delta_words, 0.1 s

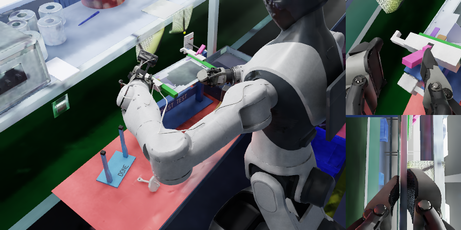R 109 843 1094, -99 0 -17, 0 -100 0, 7. L -112 766 1022, 4 28 96, 91 39 -15, 40. Camera 1140, 0 69 72, 100 0 0

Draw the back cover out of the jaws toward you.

R right 9 near 10 tipaway 0 close 7 L right 2 down 4 near 1 tipaway 2 cw 2 tipleft 3 open 1
